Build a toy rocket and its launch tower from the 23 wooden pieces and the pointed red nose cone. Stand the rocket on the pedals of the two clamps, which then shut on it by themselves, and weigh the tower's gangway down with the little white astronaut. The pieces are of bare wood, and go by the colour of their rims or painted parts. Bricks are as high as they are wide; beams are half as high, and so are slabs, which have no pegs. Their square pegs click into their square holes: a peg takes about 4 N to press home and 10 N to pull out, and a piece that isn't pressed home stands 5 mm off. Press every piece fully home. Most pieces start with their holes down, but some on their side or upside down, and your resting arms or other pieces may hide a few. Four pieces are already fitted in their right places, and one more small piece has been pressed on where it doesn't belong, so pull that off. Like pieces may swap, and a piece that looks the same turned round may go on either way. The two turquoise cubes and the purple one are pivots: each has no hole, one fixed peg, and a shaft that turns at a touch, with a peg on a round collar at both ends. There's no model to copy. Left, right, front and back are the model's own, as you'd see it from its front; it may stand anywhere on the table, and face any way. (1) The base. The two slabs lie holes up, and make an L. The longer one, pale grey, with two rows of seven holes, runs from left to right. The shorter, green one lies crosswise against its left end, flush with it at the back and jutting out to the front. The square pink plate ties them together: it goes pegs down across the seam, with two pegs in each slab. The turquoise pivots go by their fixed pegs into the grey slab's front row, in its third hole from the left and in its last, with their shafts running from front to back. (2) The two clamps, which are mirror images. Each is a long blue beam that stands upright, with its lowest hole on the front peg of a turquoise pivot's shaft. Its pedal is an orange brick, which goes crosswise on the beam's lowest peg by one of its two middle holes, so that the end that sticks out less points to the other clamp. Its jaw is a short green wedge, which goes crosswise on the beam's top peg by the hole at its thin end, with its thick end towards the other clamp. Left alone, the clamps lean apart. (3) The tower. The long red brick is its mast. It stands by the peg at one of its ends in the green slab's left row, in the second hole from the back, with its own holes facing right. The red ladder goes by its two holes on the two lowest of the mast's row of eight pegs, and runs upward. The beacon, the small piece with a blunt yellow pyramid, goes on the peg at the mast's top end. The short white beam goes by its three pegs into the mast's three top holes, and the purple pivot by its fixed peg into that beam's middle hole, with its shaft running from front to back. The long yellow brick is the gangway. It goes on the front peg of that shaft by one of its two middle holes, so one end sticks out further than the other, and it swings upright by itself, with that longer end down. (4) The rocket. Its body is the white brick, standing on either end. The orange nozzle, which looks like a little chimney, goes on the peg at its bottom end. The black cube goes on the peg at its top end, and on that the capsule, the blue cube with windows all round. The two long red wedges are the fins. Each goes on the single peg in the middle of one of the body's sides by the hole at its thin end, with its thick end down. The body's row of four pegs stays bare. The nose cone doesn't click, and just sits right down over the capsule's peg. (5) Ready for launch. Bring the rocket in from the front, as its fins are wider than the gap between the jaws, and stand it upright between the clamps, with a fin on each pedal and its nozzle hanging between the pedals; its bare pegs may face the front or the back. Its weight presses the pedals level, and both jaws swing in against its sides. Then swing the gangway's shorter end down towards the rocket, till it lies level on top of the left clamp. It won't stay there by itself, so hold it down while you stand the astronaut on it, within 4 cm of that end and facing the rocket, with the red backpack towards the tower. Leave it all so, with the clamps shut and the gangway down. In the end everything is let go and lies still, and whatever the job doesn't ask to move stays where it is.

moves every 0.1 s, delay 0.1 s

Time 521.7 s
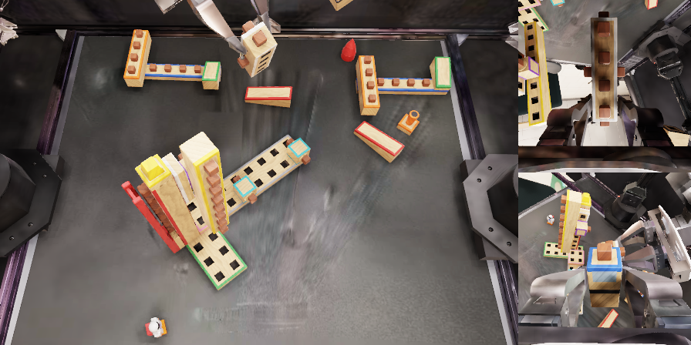C566 R518571335423558472554534423031 L499597337553563443583477551031

R471472460497489516490
R457499475497493510490
R450521488497497504490
R457533498
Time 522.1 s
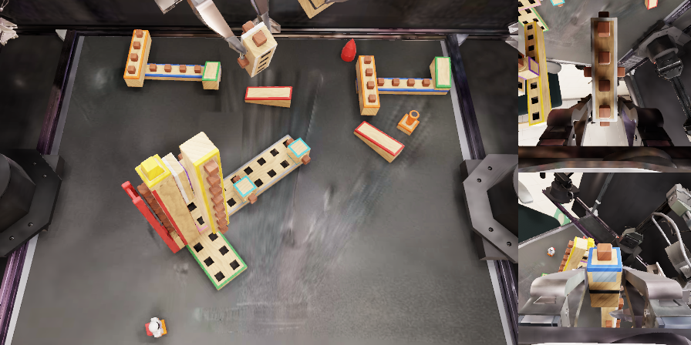C566 R509564324419545462556542429031 L499597337553563443583477551031

R467537501
R480531505
R488526506
R493516503
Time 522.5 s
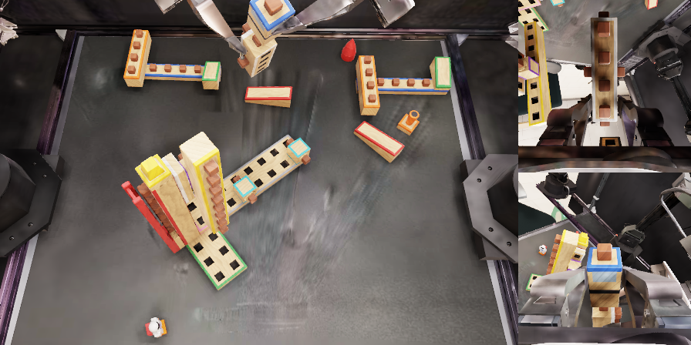C566 R499574325419545462557543430031 L499597337553563443583477551031

R495508503
R496503501
R496503500
R497503500
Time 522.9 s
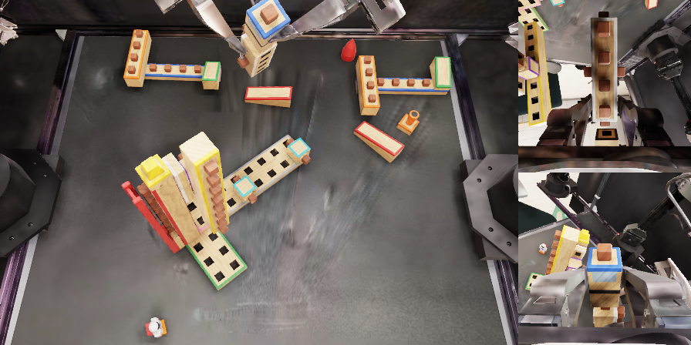C566 R499577326419544461557542430031 L499597337553563443583477551031

R497502500
R498502501
R498501501
hold
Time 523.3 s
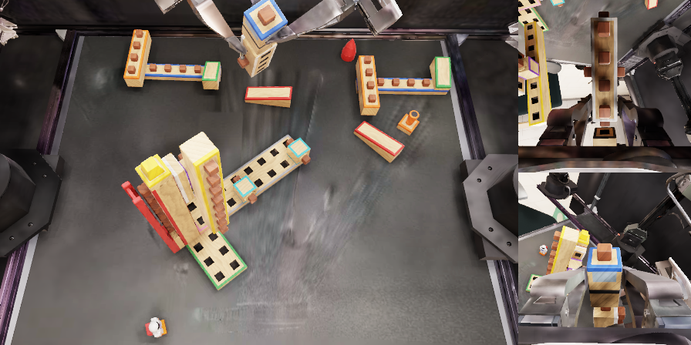C566 R498577326419544461557541429031 L499597337553563443583477551031

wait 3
R499501500501501499490
hold
R499500499501501499490
R500500500
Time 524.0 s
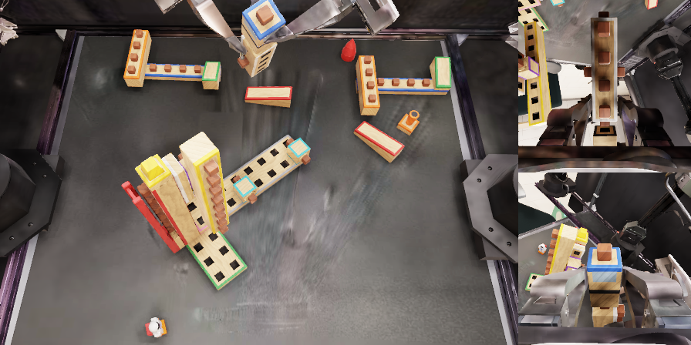C566 R498578327419545462556541428031 L499597337553563443583477551031

R500501500
hold
R500502499
R500502498
R500502498
R500503499
R500503500
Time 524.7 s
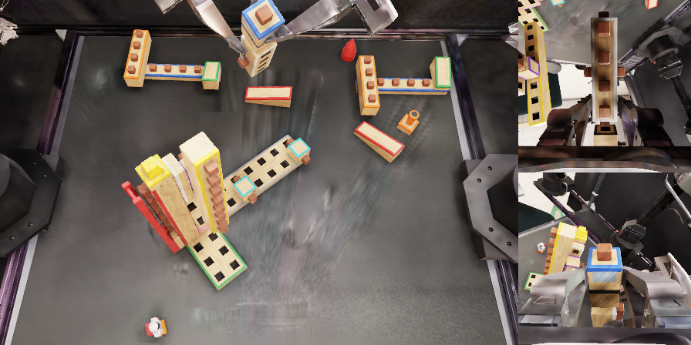C566 R498578327419545463556541428031 L499597337553563443583477551031

R500503499
R500504500
R500503499
R500503501
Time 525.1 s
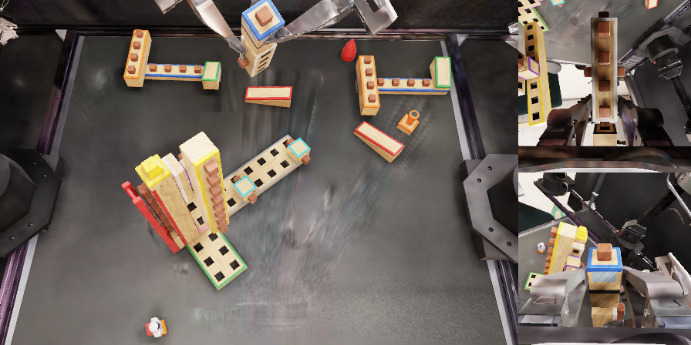C566 R498579327419545462556541428031 L499597337553563443583477551031

R500503500
R500503500
hold
R500501501
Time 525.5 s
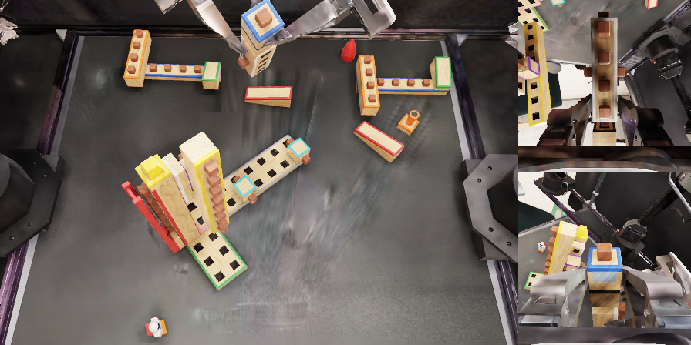C566 R498579327419545462556541428031 L499597337553563443583477551031

R500502500
R500502501
hold
R500502501
R500502502
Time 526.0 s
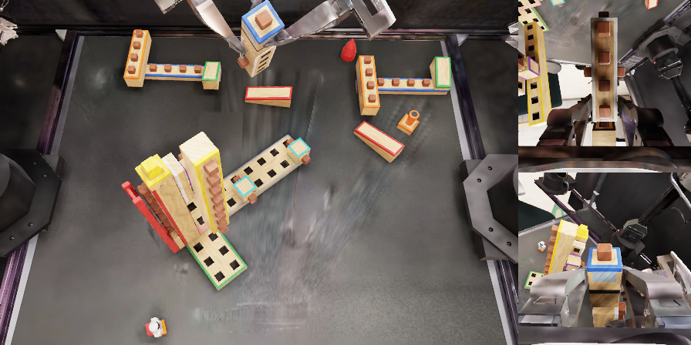C566 R498580327419545462557541429031 L499597337553563443583477551031

R500502502
R499503501
R500503502
R500503503
R500503502
R500503503
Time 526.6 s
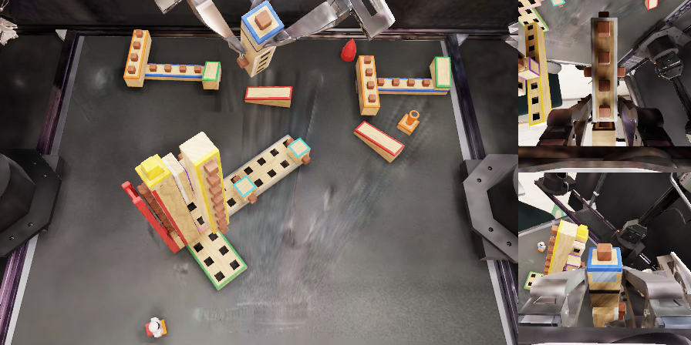C566 R497580327419545462557541429031 L498597337553563443583477551031

R500504503
R500505504
R500505504
R500504503
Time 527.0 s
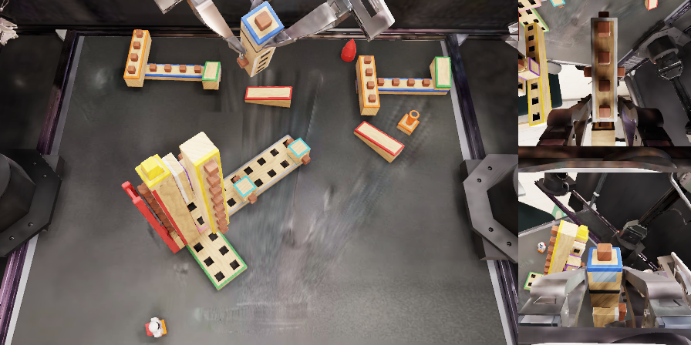C566 R497580327419544462557541429031 L498597337552563443583477551031

R500504504
R500504504
R500504504
R500504504
R500504504
R500504504
R500500500500500500490 L500500498
R500500500 L500500498
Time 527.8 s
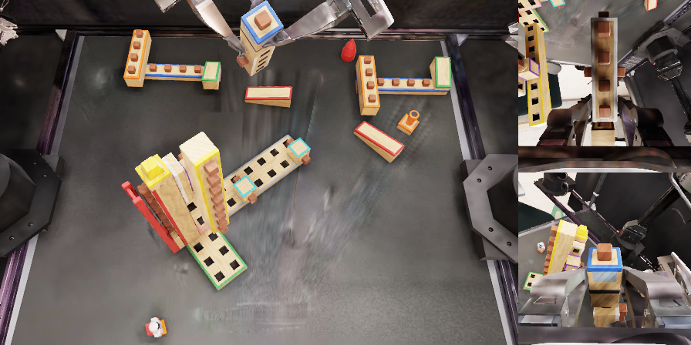C566 R497580327419544462556542429031 L498597337553563443583477552031

L500500498
hold
R500497498
R501494497
R501491497
R502488497 L500500498
R502489497
R501491496
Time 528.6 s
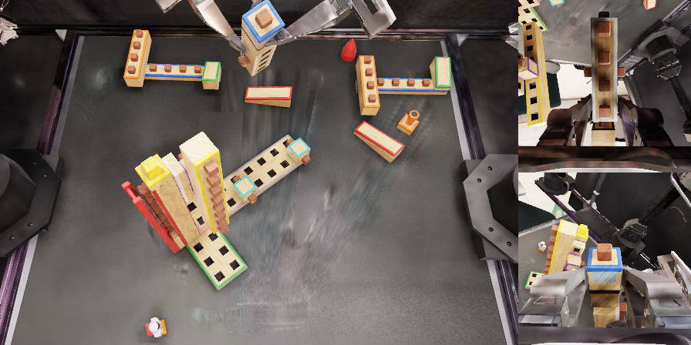C566 R498580327419545462557541428031 L499597337553563443582477552031

R500491498
R500493498
R500495500
R499496500
R499497500
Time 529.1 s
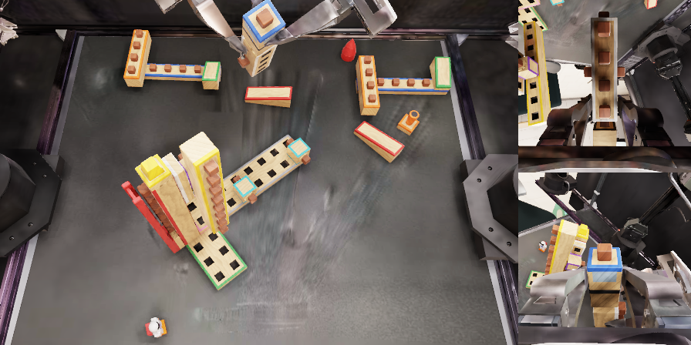C566 R498580327420546462557540428031 L499597337553563443583477552031

R499496499
R500494499
R501494498
R500495498
R500494498
R500495498
R500495499
R500495499
R501496499
R501496498
R501496499
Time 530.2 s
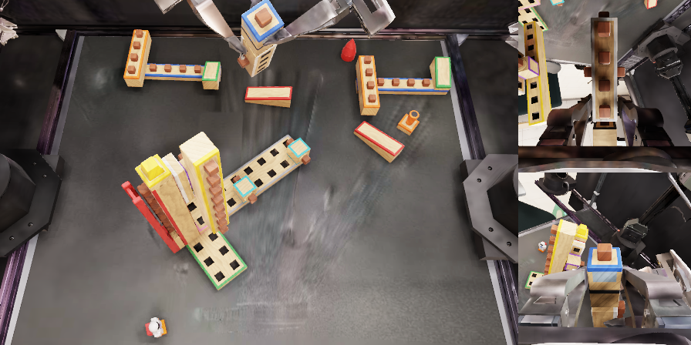C566 R497580327419545462557540428031 L499597337553563443583477551031

R501496498
R501496499
R501497499
R500497499
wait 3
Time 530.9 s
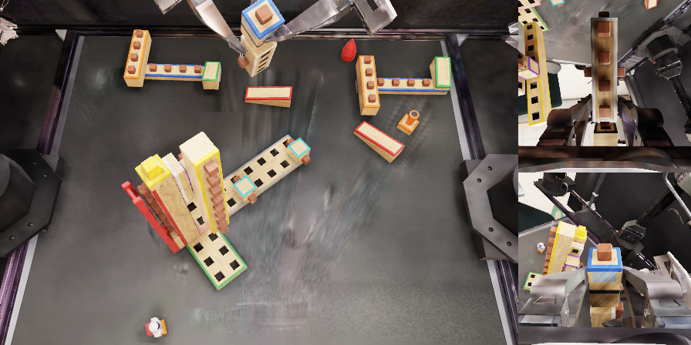C566 R498579327419545462556541428031 L499597337553563443583477551031

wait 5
R501500498500501500490
R501500497
R501500498
R500504497
R500505498
R500506498
R500506499
R500507499
R500507499
R500508500
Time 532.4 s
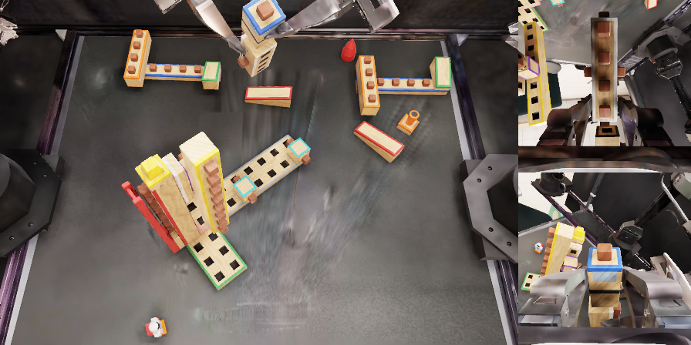C566 R498578328418544463555542428031 L499597337553563443583477551031

R500507500
R500508499
R500509500
R500509500
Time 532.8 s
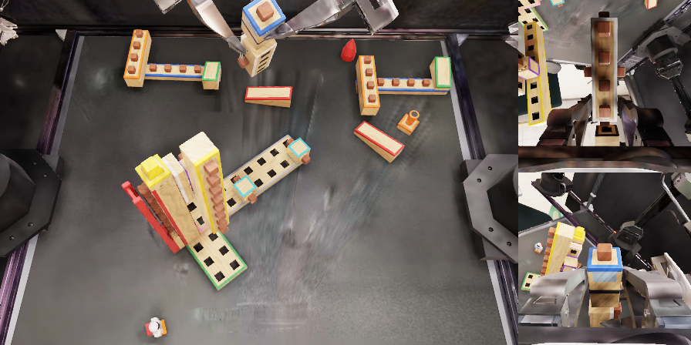C566 R498578328418544463555542428031 L499597337553563443583477551031

R500506500
R500506501
R500506502
R499506501
